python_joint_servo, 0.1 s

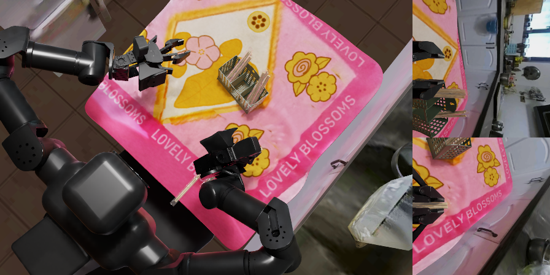R joints -113 -38 140 -142 -130 -50 -88, 430 -186 197, 65 -35 -68, -47 -88 1, 9. L joints -100 78 -129 -127 82 -13 27, 519 210 237, 90 -37 -21, -37 -93 4, 36. Camera 196 -193 1473, 12 12 -99, 68 -74 0
right.servo_j([-1.966, -0.671, 2.438, -2.480, -2.270, -0.878, -1.537])
right.gripper.move(0.009)
left.servo_j([-1.744, 1.361, -2.243, -2.219, 1.434, -0.226, 0.470])
left.gripper.move(0.036)

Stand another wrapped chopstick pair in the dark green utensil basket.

right.servo_j([-2.044, -0.620, 2.455, -2.463, -2.199, -0.830, -1.536])
right.gripper.move(0.000)
